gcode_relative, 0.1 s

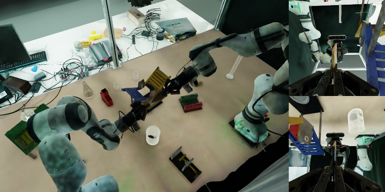R 340 -47 287, -2 93 -36, -100 -2 1, 5. L 337 63 244, 1 -91 42, 100 2 0, 6. Camera -189 381 1154, 52 -29 -80, -49 -87 0

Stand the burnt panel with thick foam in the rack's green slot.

T1 G91 G1 X0.0 Y1.2 Z-0.1 A0.1 B0.2 C0.0 S0.0
T2 G91 G1 X0.0 Y0.0 Z0.0 A0.0 B0.0 C0.0 S4.1
